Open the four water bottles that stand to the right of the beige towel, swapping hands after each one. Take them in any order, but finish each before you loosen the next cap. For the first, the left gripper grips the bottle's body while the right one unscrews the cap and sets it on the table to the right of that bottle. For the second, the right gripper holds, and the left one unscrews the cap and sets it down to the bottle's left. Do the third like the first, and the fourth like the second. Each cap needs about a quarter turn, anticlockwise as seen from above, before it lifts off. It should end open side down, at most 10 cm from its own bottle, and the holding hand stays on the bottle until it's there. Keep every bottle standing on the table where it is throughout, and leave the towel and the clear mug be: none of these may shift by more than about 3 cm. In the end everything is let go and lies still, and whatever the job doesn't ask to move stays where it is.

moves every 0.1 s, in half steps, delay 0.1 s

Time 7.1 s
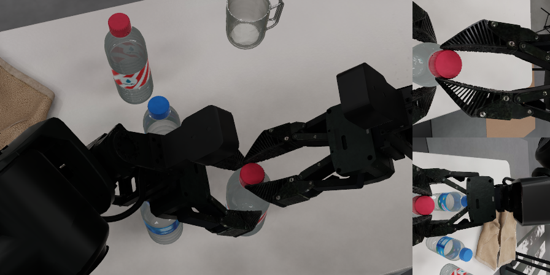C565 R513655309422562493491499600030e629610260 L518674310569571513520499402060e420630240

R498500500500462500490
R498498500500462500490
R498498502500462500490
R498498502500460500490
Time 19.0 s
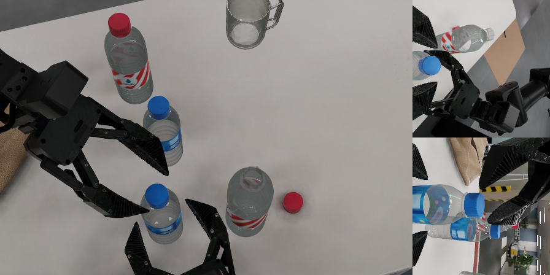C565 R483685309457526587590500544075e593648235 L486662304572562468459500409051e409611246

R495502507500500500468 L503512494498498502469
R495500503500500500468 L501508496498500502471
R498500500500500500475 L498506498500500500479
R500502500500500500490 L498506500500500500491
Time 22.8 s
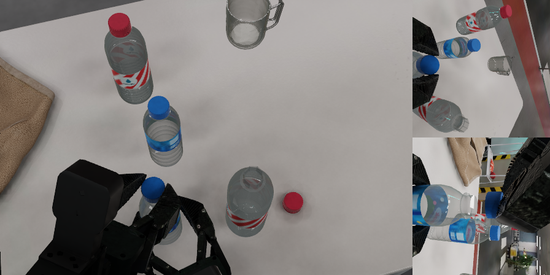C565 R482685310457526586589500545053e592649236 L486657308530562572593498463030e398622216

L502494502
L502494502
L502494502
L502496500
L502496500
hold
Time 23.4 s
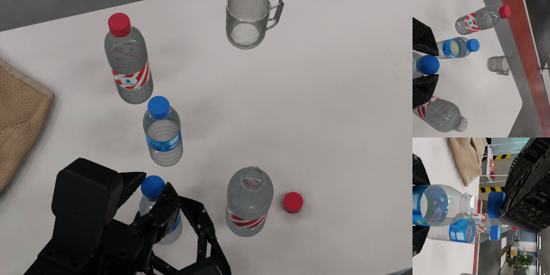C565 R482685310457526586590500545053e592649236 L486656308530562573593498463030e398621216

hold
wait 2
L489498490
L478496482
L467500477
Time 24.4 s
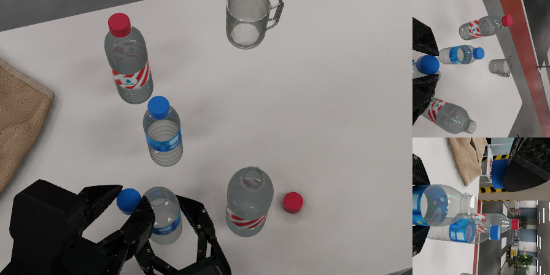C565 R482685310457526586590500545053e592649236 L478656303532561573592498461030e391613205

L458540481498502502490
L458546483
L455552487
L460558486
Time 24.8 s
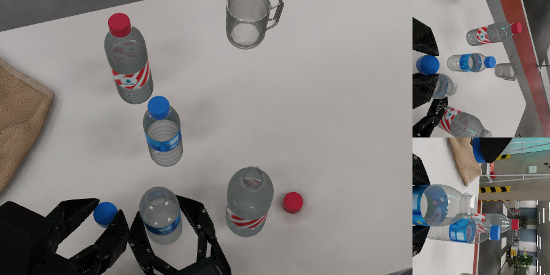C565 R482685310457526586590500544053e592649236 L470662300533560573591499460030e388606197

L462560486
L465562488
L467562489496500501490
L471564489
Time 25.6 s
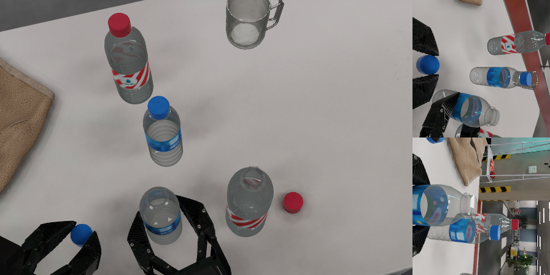C565 R482685310457526586590500544053e592649236 L459683299533560573591499459030e389607191

L504562499
L512558500
L514552502
L512534500
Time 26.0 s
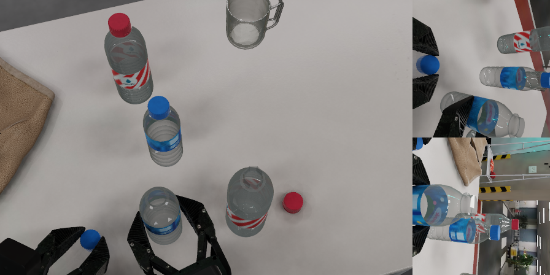C565 R482685310457526586590500544053e592649236 L461694300533561572591499459030e392614192

L512526500
L514526502
L514526500e516528499
L508518501e515520496
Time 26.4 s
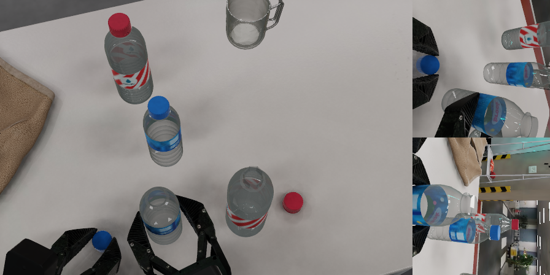C565 R482685310457526586590500544053e592649236 L464698301533561572591499459030e395619194

L506516499
L506514501
L508516501
L508516499
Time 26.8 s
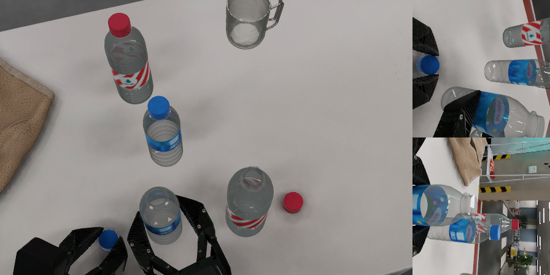C565 R482685310457526586590500544053e592649236 L466700302533561572591499459030e397622194

L504512499
L500508498498500502522
L498508498498500502522
L500506498500500500517
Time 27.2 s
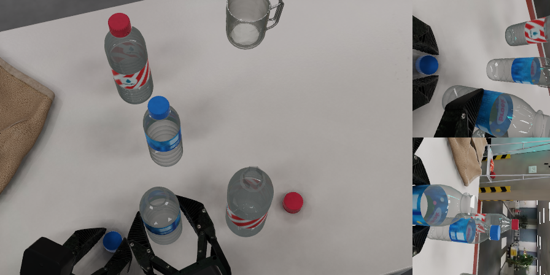C565 R482685310457526586590500544053e592649236 L467702302533561572591499459038e398624194

L500506498500500500507
L500506498
L501506496
L499506496
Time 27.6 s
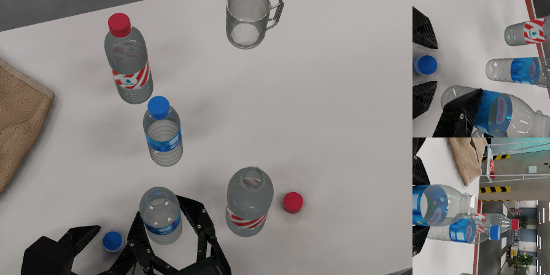C565 R482685310457526586590500544053e592649236 L467702303533561572591499459050e398624194

L499506496
L499504496
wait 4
R500500500500500500525 L498496498502504500500
R500500500500500500525 L497490495504508499500
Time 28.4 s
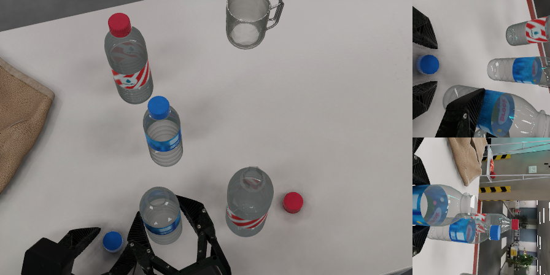C565 R482685310457526586590500544055e592649235 L467702302533561572591499459050e398623194

R510472477498502500520 L494470499505518497500
R519442454494504497508 L491454503507524495500
R517426446490502498500 L486444526511526496509
R512420451490500498500 L488448537511528496509
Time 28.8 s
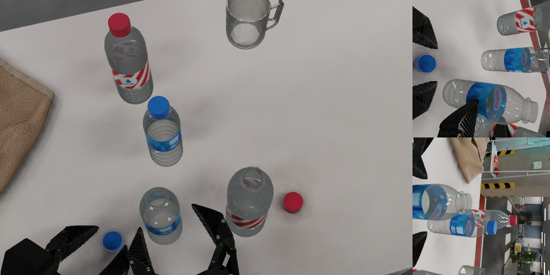C565 R486680305461531587591499542077e595648234 L467697301546557568584497445051e394618194

R502422476490500498500 L486456550511526498519
R494424497490500498500 L487462557511524498515
R488424522490502498500e461516504 L496464562509524495517
R485426534490502498500e444520507 L498468562509522495511
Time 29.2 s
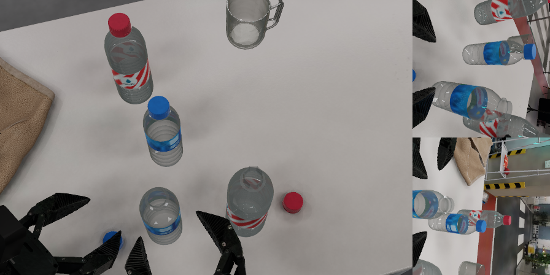C565 R487668300462541583591498542077e595648234 L466689308561552559570498429069e394617199

R485434544492502501494 L503470561509520495507
R484444550492502501494 L505476557507520495500
R491458555492502499490 L510478554507520493500
R492462562494500499493 L514482553505518493500
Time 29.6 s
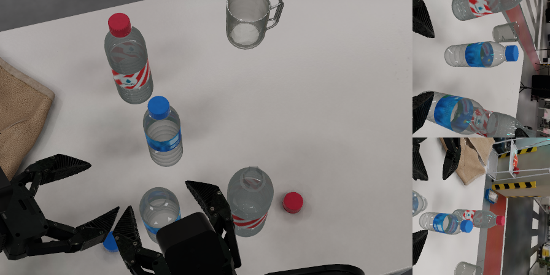C565 R484659307464549579591499542072e584651237 L467685318573547550557498418078e397622209

R500474565492500499491 L517486549505516495500
R504482565492502499494 L519484548505516495500
R506488564494502499494 L519486544505516495500
R505492556494502499500e485488554 L520488542505514495500
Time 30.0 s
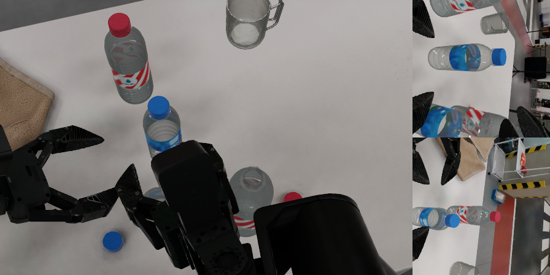C565 R484656319464556575590499543063e575651244 L471683326581542541546498411078e403626219

R504492539496502499500e498488548 L513490530503508496500
R505494535498500498500 L510492524502506498500
R503498531496500497500 L511492522502508498500
R505496531 L513492522502508498500
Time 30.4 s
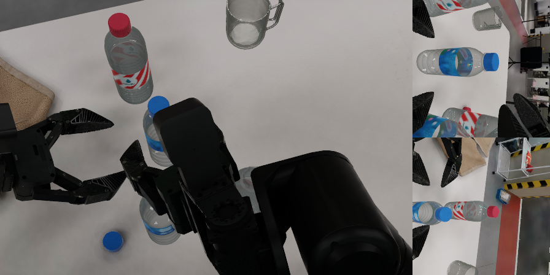C565 R485656326465560572590500543060e574649252 L474682331585540535539498408078e407627227

R500494524498500500500e509488532 L509492520502506498500
R499496516e515488531 L506494513
R503496517 L506494513500502498500
R500498512500498500500 L508494511500504498500
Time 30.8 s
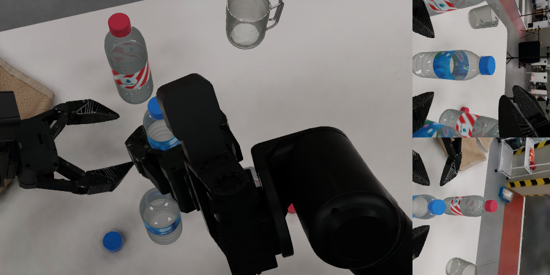C565 R487656330466561572590500543060e574648257 L475682333586539532536498407078e411628232

R498498514 L510492514502504498500
R501498518498500500500 L508494513502504498500
R500496512e507490521 L505494509
R499492506e510492516 L503494507
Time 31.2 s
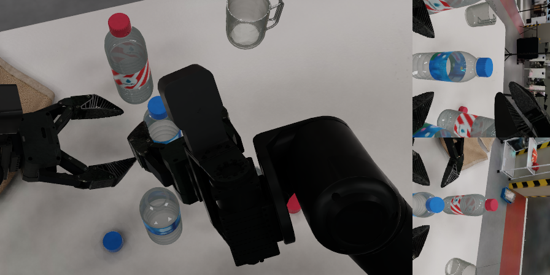C565 R487657332466563570590500544060e575647259 L476681335588538530533498406078e413628234

R498496502 L503494505
R496498499 L503496505
R496496499 L504496503
R496496499 L502496502
R498496500 L502496502
L502496502
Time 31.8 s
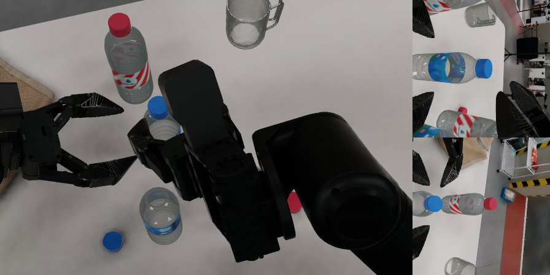C565 R487657333466563570590500543060e576646261 L476681335588538530533498406078e413628235

hold
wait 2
R495508507 L518508503
R490518515 L536516506
R489524517 L541520507
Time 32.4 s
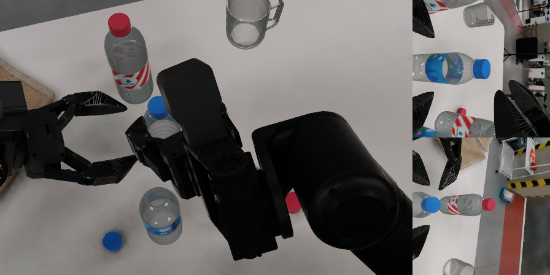C565 R486657334466562571590500544060e576646261 L479681336588538530533499406078e414628236

R492522515 L536520506
R494518513e510490516 L528518504
R497512508e514490516 L516512502
R497510506500500498489 L512510502
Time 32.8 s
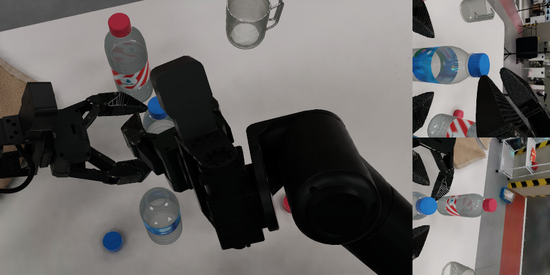C565 R484661337466562571590500543060e576645263 L486684337588537530533499405078e418630238

R497510508500500498489 L512510504
R497510508500500500492 L514510504
R497508508 L512508504
R499508506 L510506504
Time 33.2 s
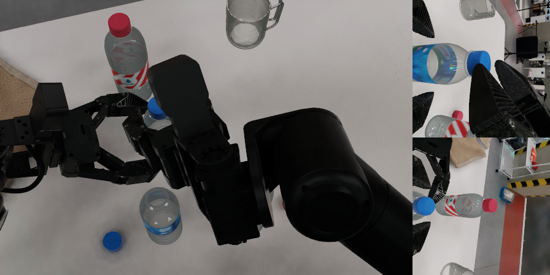C565 R483662338466562571590500544050e577644265 L489686338588537530533499405078e420630239

R499508506500500498495e508492515 L509506506500500500495
R499506506500500498495e510490516 L509508506500500500495
R501506504498500498469 L506506503500500500467
R500504502498500500471 L502504500500500500469
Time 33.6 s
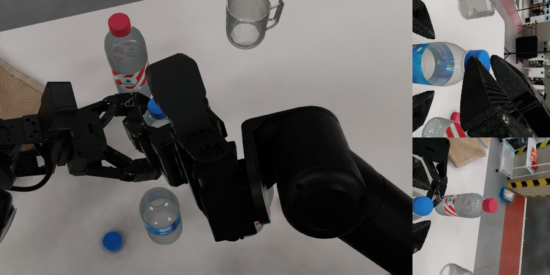C565 R483663339466562571590500544043e578643266 L491686339588537530532499405072e422631240

R500502502500500500479 L498502500500500502477
R500502500500500500490 L500502498500500502491
R500502500500500500490 L500502498500500500492
R500502500500500500490 L500502498500500500492
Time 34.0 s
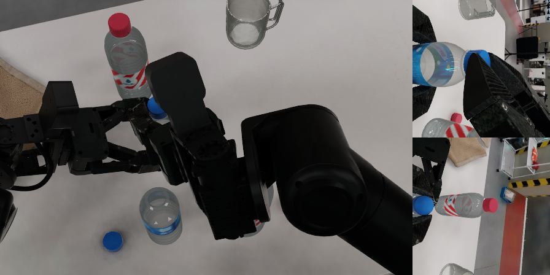C565 R483663340466562571590500544029e578643267 L491687339588538530533499406053e422631241

hold
R500500500500490500490
R498500500500480500490
R500500498500470500490
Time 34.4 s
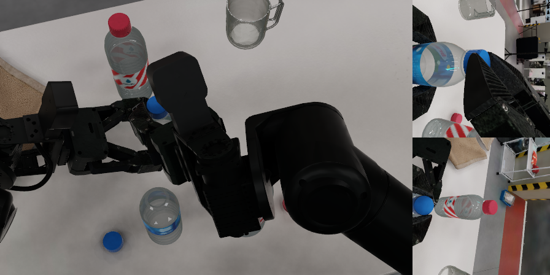C565 R482663340462562569588500548029e580641268 L491687339588538530533499406053e422631241

R500500498500462500490
R500500498500460498490
R500500498500462498490
R500500498500462498490
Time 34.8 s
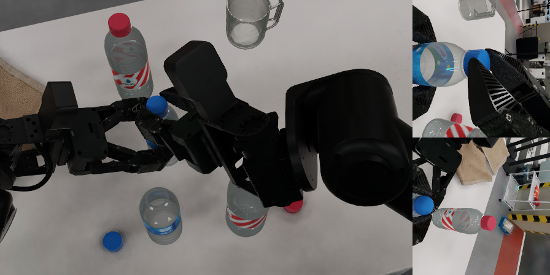C565 R482663339445562556572500570029e590634274 L490687339588538530533499406053e422631240

R502500498500460498490
R502500498500460498490
R502500498502462498490
R502500498502462498490
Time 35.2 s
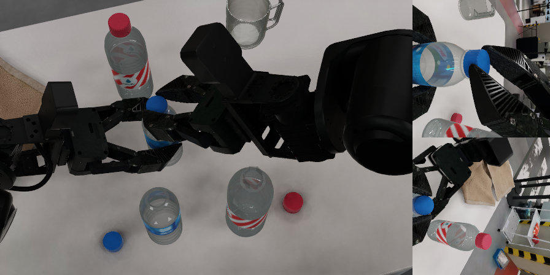C565 R481663338431562538548500588029e599625280 L491687339588538530533499406053e422631240

R502500498500462500490
R500500498500462500490
R500500498500462498490
R500500498500462498490
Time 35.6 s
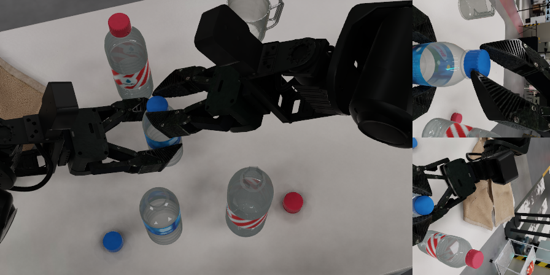C565 R481663337423562517521500598030e602617284 L491687339588538530533499406053e422631240

R500500498500462500490
R500498498500462500490
R500496498500462498490
R498494498500462500490
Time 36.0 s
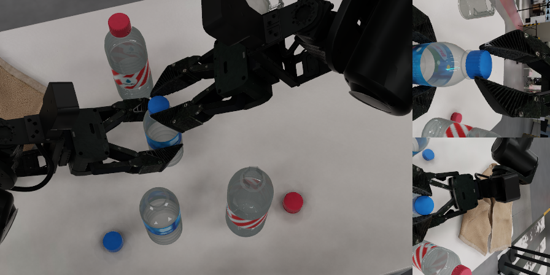C565 R482663337422562494492500600030e599612289 L491687339588537530533499406053e422631240

R496496499500462500490
R498492500500462500490
R496484499500462500490
R496472499500472500490
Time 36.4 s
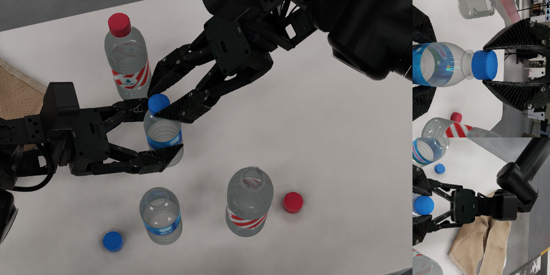C565 R482661336427562472463500593030e591609294 L491687339588537530533499405053e422631240

R495466503500484498490
R495474503500492500490
R495490503e492506501
hold
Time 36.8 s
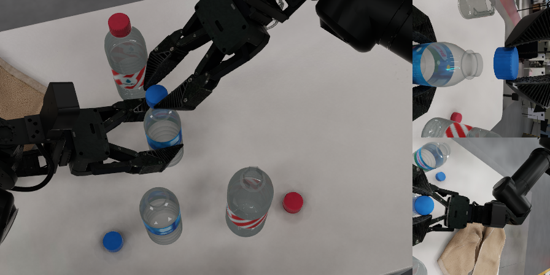C565 R482656336431562463453500588030e586607297 L491687339588537530533499405053e422631240

R496498499
R496498499
hold
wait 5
R513502506500504500490
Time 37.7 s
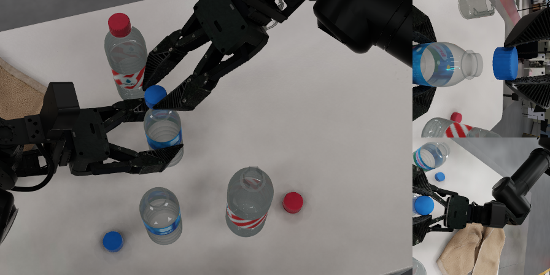C565 R482656336431562463453500588030e586608297 L491687339588537530533499405053e422631240

R526502512500506500490
R540506516500510500490
R544508519500514500490
R546518517500516498490
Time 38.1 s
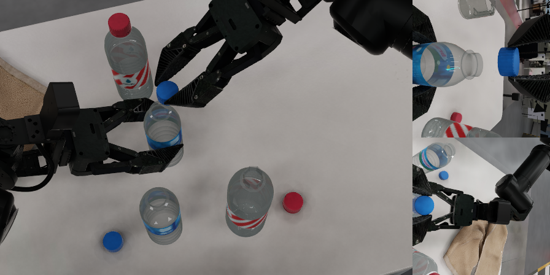C565 R487657338428562467458500591030e590608295 L491687339588537530533499405053e422631240

R544526515500516500490
R539534512500518500490
R537540510500520500490
R532542505498518500490
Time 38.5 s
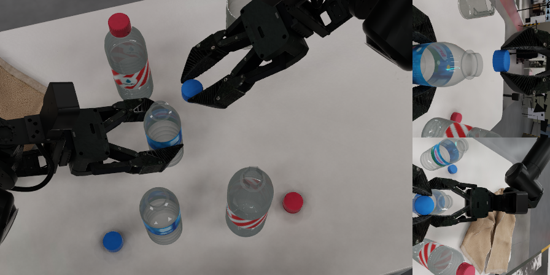C565 R494662342425562477470499595030e597610291 L491687339588537530533499405053e422631240

R528548504498518498490
R520550503498520498490
R518552501498520500490
R514554498500520500490
